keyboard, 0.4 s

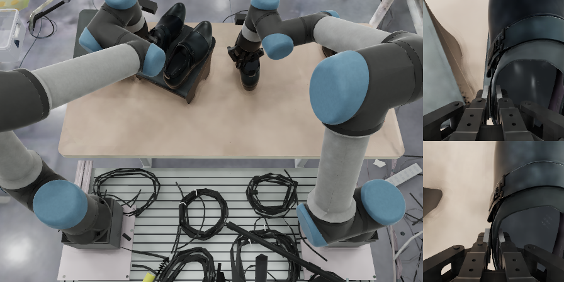R 106 962 735, -17 99 -2, 98 17 9, 7. L -227 887 757, 1 96 27, 93 8 -35, 6. Camera 1064, 0 91 41, 100 0 0

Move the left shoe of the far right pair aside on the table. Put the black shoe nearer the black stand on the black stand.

R> f12 x6 L> f12 s1 x5
